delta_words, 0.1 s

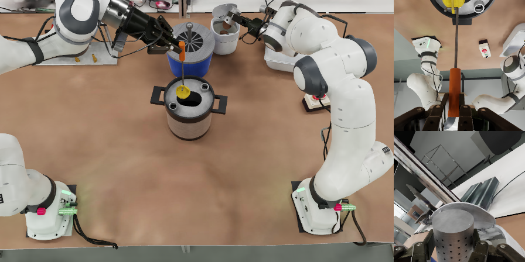R 183 1043 1063, -68 19 71, 63 65 43, 54. L -43 743 627, 84 53 -13, 15 1 99, 18. Camera 1250, 2 91 42, 100 -2 0

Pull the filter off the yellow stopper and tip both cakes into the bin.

R left 6 down 4 away 1 tipaway 7 cw 1 tipright 10 close 40 L right 0 tipaway 0 close 18
